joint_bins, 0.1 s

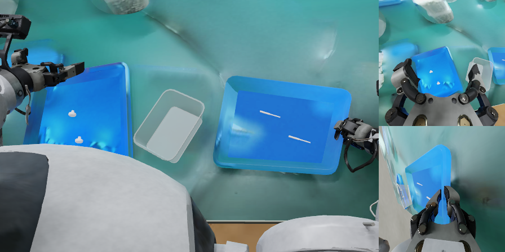R joints -88 -72 116 -78 -29 -16 64, 396 -363 23, 61 46 -65, -19 -70 -68, 6. L joints 90 -84 -93 -126 77 -7 -64, 451 238 240, 79 -14 -60, -16 -99 2, 121. Camera -3 -192 858, 43 19 -88, 7 -98 -17

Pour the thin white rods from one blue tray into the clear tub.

126 128 131 115 131 137 135 0 128 128 128 128 128 128 128 255
